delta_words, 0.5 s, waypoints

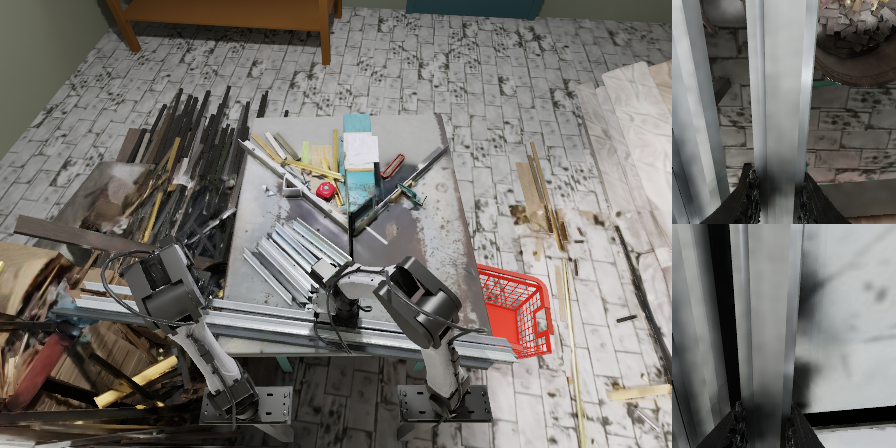R 8 1028 362, 2 100 -2, 15 1 99, 20. L -398 1031 423, 1 100 -1, 15 1 99, 20. Camera 1046, -2 83 55, 100 2 0

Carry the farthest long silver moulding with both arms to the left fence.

R right 42 up 62 away 15 tipaway 1 cw 3 tipright 1 close 20 L right 46 up 62 away 33 tipaway 1 cw 3 close 20
